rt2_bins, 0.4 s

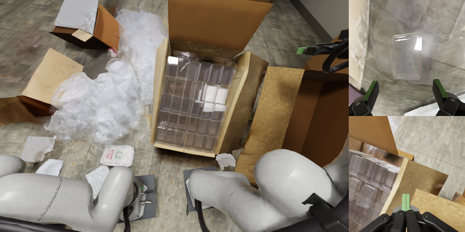R 467 -600 809, 74 17 -65, 22 -98 0, 0. L -86 730 116, -3 -2 -100, 99 10 -3, 91. Camera 74 -2 1110, 42 -10 -90, -12 -99 6

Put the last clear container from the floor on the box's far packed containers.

0 128 128 128 128 128 128 255 128 128 128 128 128 127 0
